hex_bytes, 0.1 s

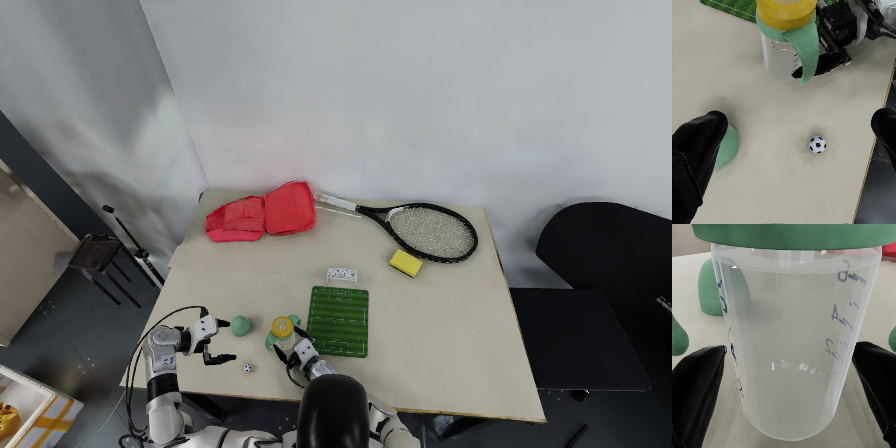R -130 1008 366, -72 7 69, 69 1 73, 72. L -265 884 316, 73 63 27, 35 -2 -94, 81. Camera 1042, 2 78 63, 100 -2 0

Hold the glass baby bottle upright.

800800800800800800232800800800800800800024
